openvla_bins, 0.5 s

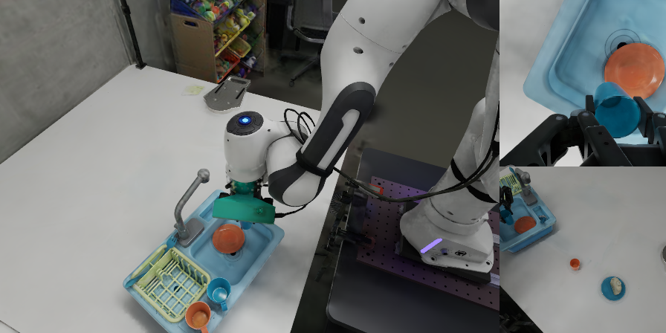R -10 141 813, 0 65 76, -99 -11 9, 42. Camera 884, 0 -65 -76

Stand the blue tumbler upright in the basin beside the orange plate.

90 167 112 127 138 140 4
